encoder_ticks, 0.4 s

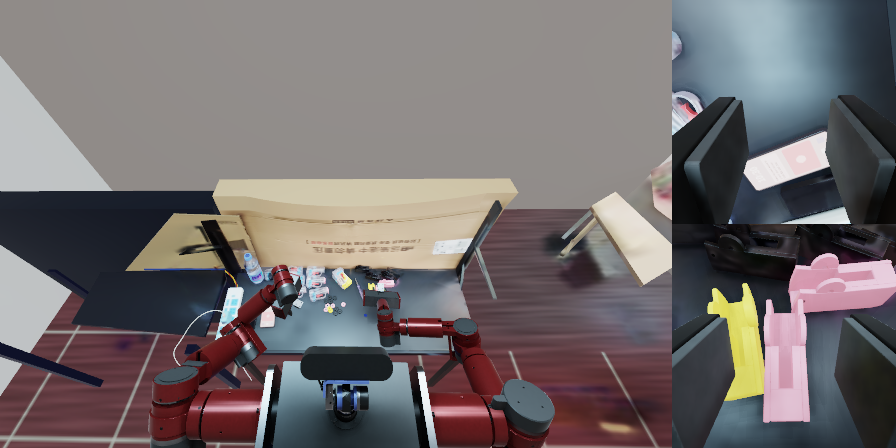R joints 156 -88 -13 78 21 -75 -80, 523 -161 60, 71 -5 -71, -7 -100 0, 43. L joints -128 -99 141 -97 -29 125 44, 401 216 147, -1 0 -100, -94 34 1, 35. Camera -90 5 1241, 65 2 -76, 2 -100 -2
3820,1042,1902,2930,2290,1191,1137,43,596,922,3656,940,1713,3471,2554,35

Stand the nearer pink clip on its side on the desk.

3784,1033,1936,2894,2256,1202,1106,4,596,922,3656,940,1713,3471,2554,34
